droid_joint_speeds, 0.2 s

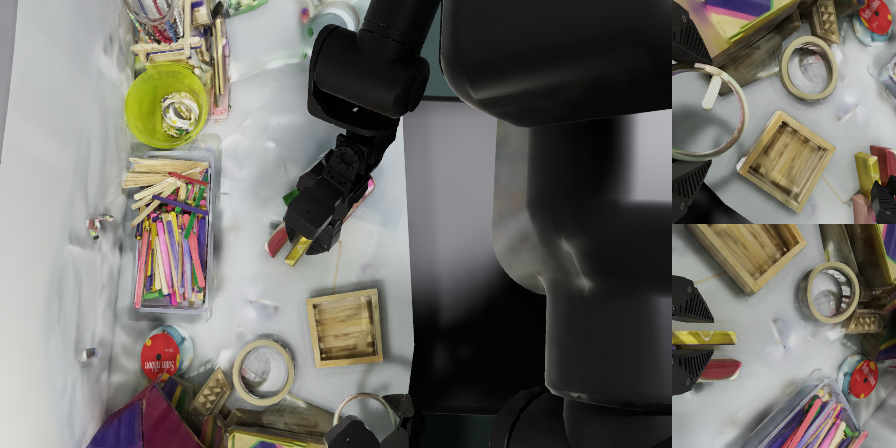R joints -11 -29 72 -95 -32 36 -15, 225 21 63, 28 41 -87, 83 -56 -1, 25. L joints 54 43 0 -119 3 33 -20, 125 285 107, 24 -24 -94, -71 -70 0, 86. Camera 171 161 1131, 1 -15 -99, -100 -5 0

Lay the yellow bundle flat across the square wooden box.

[0.01, 0.07, 0.03, 0.22, 0.05, -0.14, 0.06, 0.77, 0.00, 0.00, 0.00, 0.00, 0.00, 0.00, 0.00, 0.33]
